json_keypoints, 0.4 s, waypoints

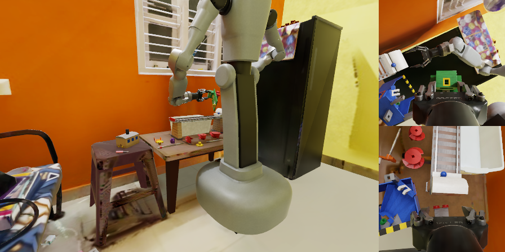R 369 -287 209, 13 26 -96, 99 2 14, 77. L 269 2 353, -3 -100 6, -41 7 91, 48. Camera -814 885 450, 81 -53 -25, -54 -84 1
{"right": {"points": [353.9, -317.8, 324.1, 321.1, -287.8, 202.6, 417.0, -286.1, 215.7]}, "left": {"points": [272.4, 121.7, 345.0, 255.1, 4.4, 383.5, 282.6, -0.3, 321.5]}}

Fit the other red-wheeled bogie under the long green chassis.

{"right": {"points": [389.6, -328.1, 178.5, 339.8, -330.2, 58.9, 437.3, -321.1, 58.2]}, "left": {"points": [272.3, 121.8, 345.1, 264.1, 2.8, 363.1, 273.6, 1.2, 341.9]}}
